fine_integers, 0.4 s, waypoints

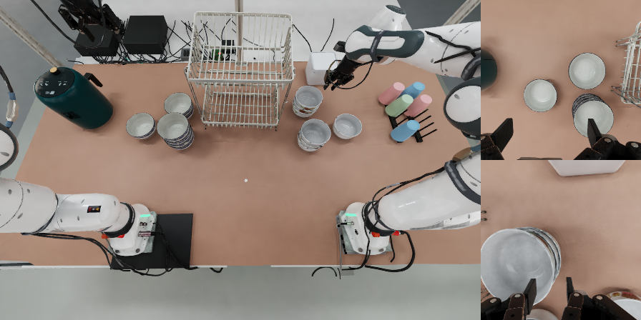R 617 -421 183, -1 19 -98, 1 -98 -19, 40. L 558 478 491, 4 1 -100, -1 -100 -1, 89. Camera -55 18 936, 36 1 -93, -1 -100 -2
61706,-42104,18304,-29532,-148,180,3974,55782,47792,49051,-31350,180,-605,8923

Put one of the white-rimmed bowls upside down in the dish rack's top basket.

61817,-40728,12170,-29331,-300,48,4046,55782,47792,49052,-31350,180,-605,8924
